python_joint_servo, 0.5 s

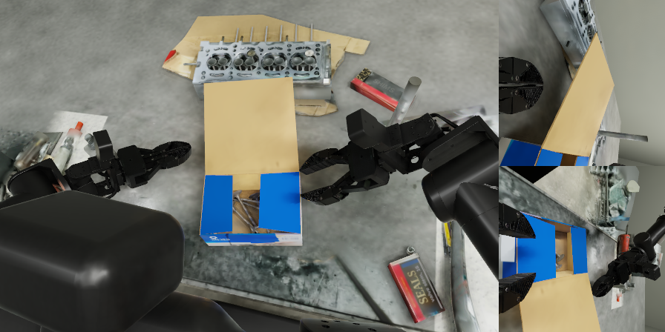R joints -26 -64 33 -112 -32 13 73, 353 -140 150, -18 80 -58, 98 21 -1, 50. L joints 7 68 -28 -113 46 -7 -12, 425 167 82, 62 -72 -30, -76 -65 0, 0. Camera 38 -198 855, 42 23 -88, 22 -96 -14
right.servo_j([-0.457, -1.111, 0.571, -1.947, -0.552, 0.235, 1.270])
right.gripper.move(0.050)
left.servo_j([0.120, 1.179, -0.494, -1.979, 0.795, -0.120, -0.214])
left.gripper.move(0.000)

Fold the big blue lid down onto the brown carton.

right.servo_j([-0.472, -1.152, 0.533, -1.909, -0.500, 0.236, 1.327])
right.gripper.move(0.105)
left.servo_j([0.119, 1.168, -0.497, -1.974, 0.788, -0.119, -0.202])
